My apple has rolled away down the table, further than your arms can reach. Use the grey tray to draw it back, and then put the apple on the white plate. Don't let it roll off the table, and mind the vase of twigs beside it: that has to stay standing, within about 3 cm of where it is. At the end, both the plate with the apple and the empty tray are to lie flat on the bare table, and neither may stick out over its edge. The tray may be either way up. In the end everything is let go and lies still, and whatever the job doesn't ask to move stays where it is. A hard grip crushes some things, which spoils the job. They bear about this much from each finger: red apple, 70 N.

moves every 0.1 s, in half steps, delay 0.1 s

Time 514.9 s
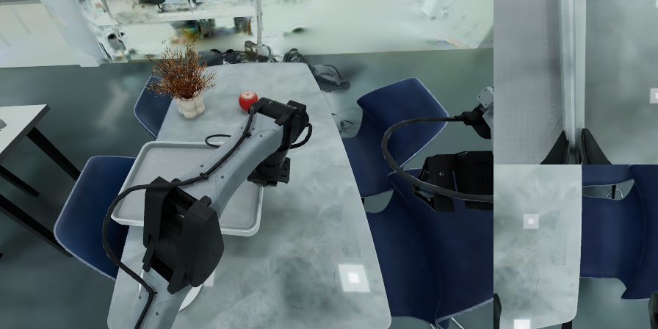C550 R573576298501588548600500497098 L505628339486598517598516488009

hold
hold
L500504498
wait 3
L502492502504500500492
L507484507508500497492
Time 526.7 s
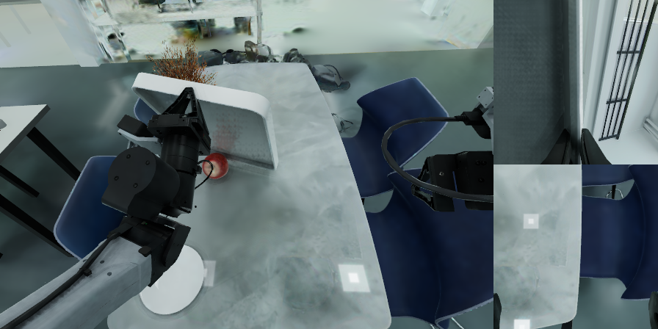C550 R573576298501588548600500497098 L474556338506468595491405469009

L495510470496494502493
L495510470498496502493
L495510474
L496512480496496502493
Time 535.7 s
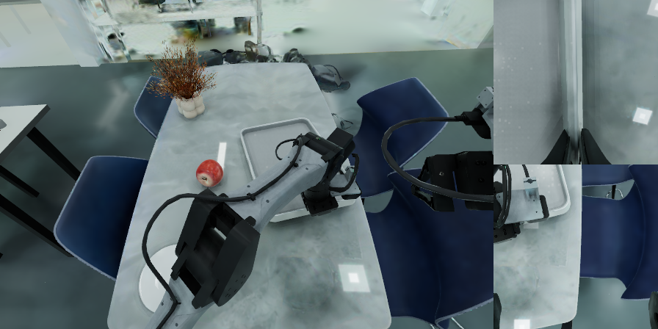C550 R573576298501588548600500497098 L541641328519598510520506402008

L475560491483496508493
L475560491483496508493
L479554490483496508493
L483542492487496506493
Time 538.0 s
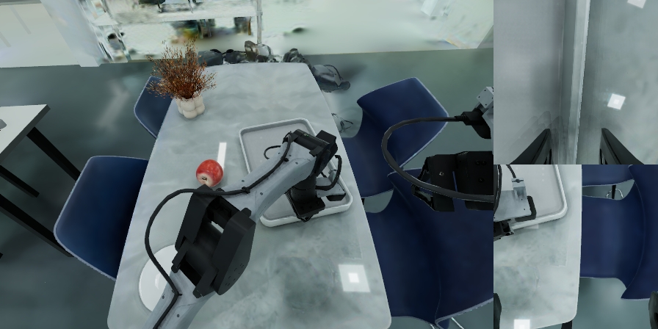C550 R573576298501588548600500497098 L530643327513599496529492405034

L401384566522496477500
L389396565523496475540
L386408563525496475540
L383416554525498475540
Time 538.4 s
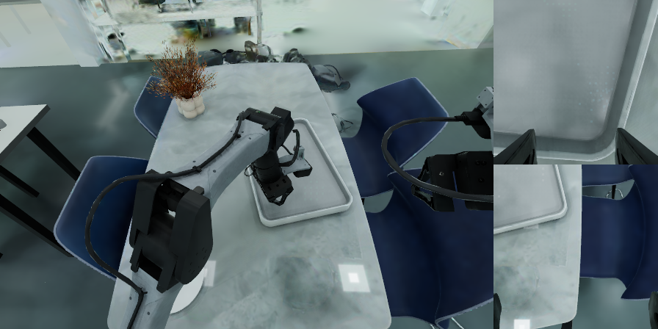C550 R573576298501588548600500497098 L509634337522597501541492409073

L385418549526498477526
L382418546528498477515
L382420544532498476500
L380422540533498476500
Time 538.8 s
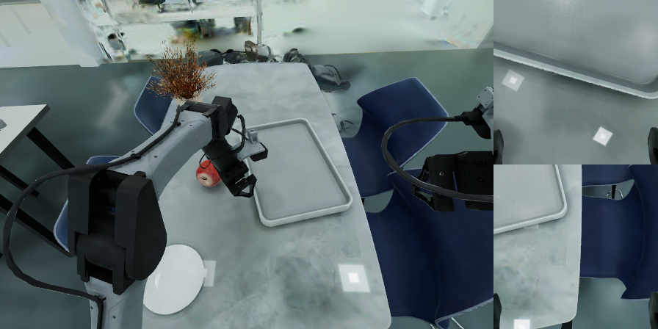C550 R573576298501588548600500497098 L486630345533594509551490414098

L379424536534496478500
L389432533534498480500
L399440532534498482500
L427456529533502486500
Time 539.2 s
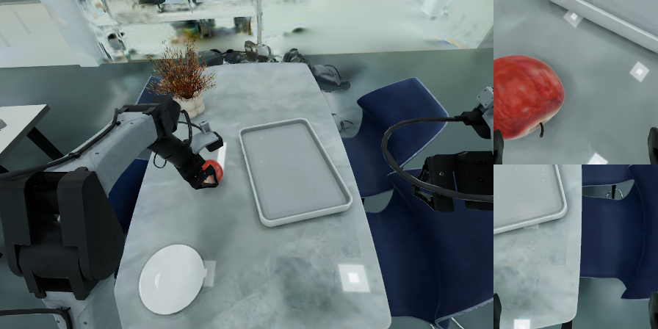C550 R573576298501588548600500497098 L463627350542589520560490421098

L448470524531504488500
L484480520528510495500
L508488517524512499500
L518484516523512503500
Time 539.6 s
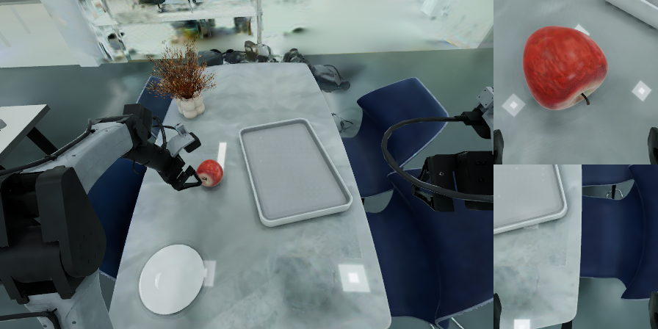C550 R573576298501588548600500497098 L456631353546584527562491422098

L517482512519512504500
L515474510517512504500
L514468513517510504500
L512468513517510504500
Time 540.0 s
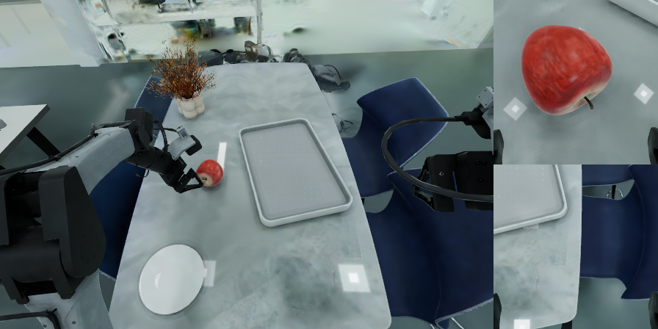C550 R573576298501588548600500497098 L456632353547584528562491422098

L512468513517510506500
L512468513517510506500
L512468513517510506500
L511470509515510504500
L509472507513508505500
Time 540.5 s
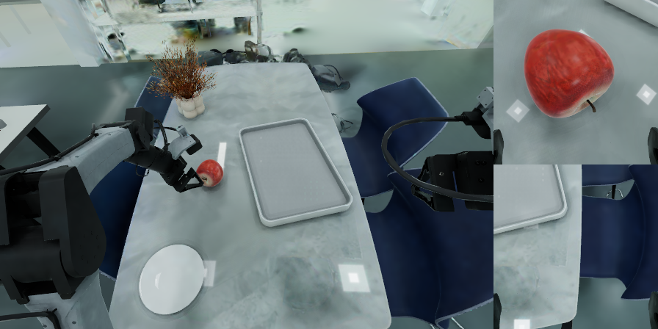C550 R573576298501588548600500497098 L457632354547583529561493421098

L505474506510506503500
L502482504506502503500
L500490502
hold
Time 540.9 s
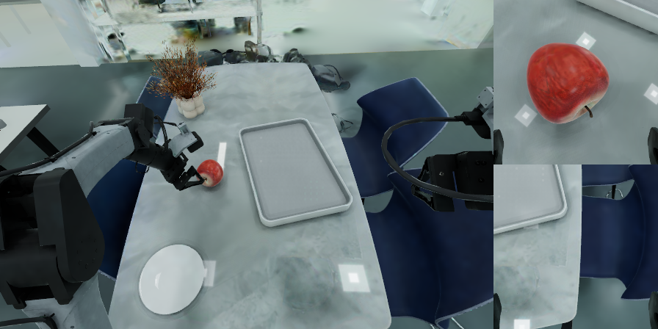C550 R573576298501588548600500497098 L458629354547583531558497419098

hold
hold
hold
hold
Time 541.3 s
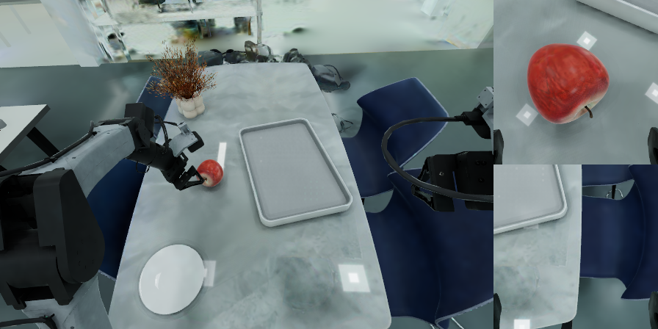C550 R573576298501588548600500497098 L458629354546583531559498419098

L508516517
L516534532
L529556539
L534584536494498499500
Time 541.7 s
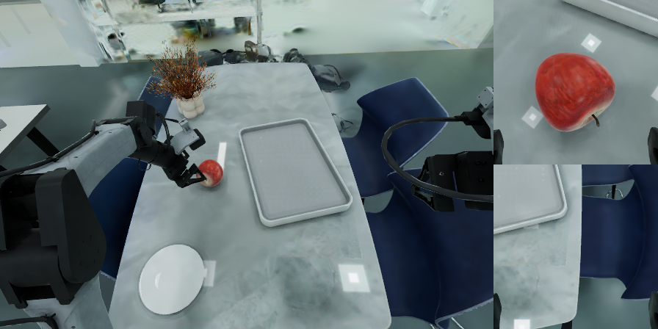C550 R573576298501588548600500497098 L460628359546581536558503418098

L533598526488498497500
L530596519486496498500
L524584515488496497500
L520572514490496499500
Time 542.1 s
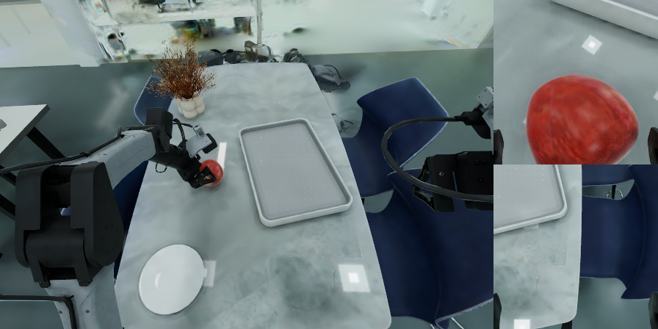C550 R573576298501588548600500497098 L465639363547582534557502418098

L513556507490496499500
L504546504490496499500
L500536502492496499495
L498534502492496499495
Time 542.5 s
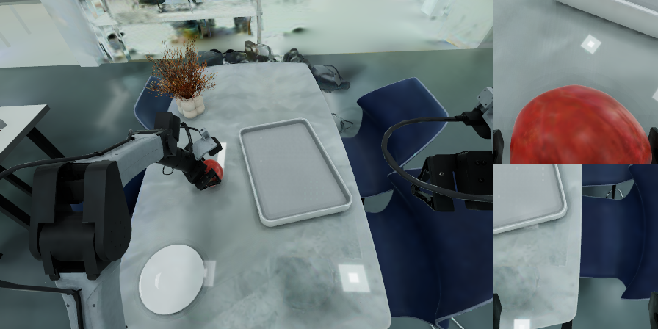C550 R573576298501588548600500497098 L467642363546582534558501418096

L500536502492498499490
L500536502492498499490
L500530500492498499490
L500516500496498500490
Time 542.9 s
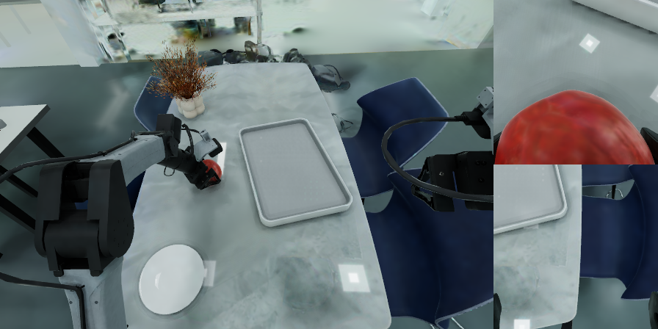C550 R573576298501588548600500497098 L467646363546583532558498419082

L498504502500498500490
L498500500500500500490
L500500500500500500495
L498500500500500500495
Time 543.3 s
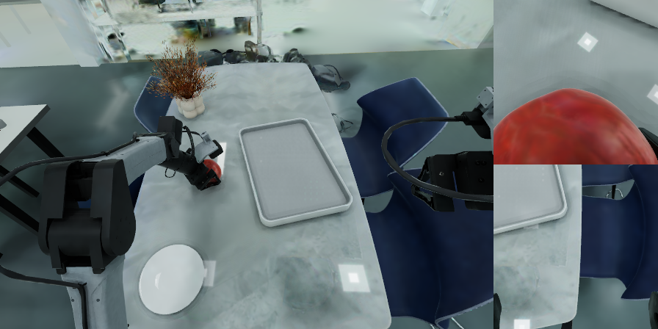C550 R573576298501588548600500497098 L467646364546583531559498419081

L497472492500500500495
L494446485500500500505
L493414471
L489382461
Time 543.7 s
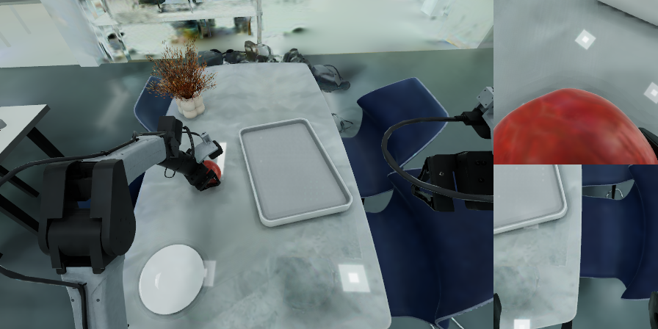C550 R573576298501588548600500497098 L467646360546585527559494419081

L492386479514500498500
L495406493516502498500
L497446492510502497500
L497468490
